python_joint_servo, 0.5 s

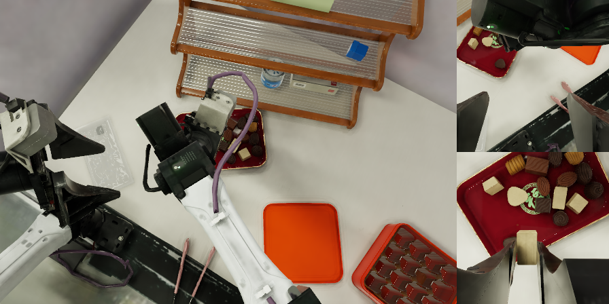R joints 65 132 123 -55 32 50, 294 140 127, 64 10 -76, 11 -99 -3, 21. L joints -2 35 69 -68 35 5, 135 213 319, 70 -56 -44, -51 -83 24, 86. Camera 150 -2 761, 23 14 -96, 51 -86 0
right.servo_j([1.137, 2.301, 2.145, -0.957, 0.562, 0.867])
right.gripper.move(0.021)
left.servo_j([-0.033, 0.612, 1.204, -1.180, 0.612, 0.093])
left.gripper.move(0.086)

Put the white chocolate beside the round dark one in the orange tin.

right.servo_j([1.055, 2.082, 1.807, -0.913, 0.506, 0.837])
right.gripper.move(0.014)
